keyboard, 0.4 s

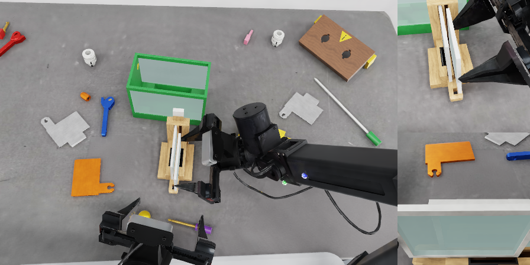R 1 635 260, -86 51 6, 7 -1 100, 100. L -22 582 141, 25 49 84, 96 -2 -27, 113. Camera 704, 5 89 46, 100 -5 0

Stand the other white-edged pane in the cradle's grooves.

R> a1 f7 x41
